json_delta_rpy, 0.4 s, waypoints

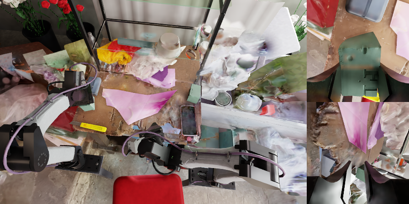R 177 -21 111, 75 43 -51, 51 11 85, 23. L 291 343 77, 51 16 -84, 30 -95 0, 51. Camera -94 -31 864, 47 3 -88, 11 -99 2

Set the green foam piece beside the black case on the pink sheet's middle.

{"right": {"rotation": {"roll": -0.1, "pitch": 0.0, "yaw": 0.0}, "grip": 0.27}, "left": {"position": {"x": 10.8, "y": -63.4, "z": 26.2}, "rotation": {"roll": 0.5, "pitch": -1.1, "yaw": 1.8}, "grip": 0.44}}
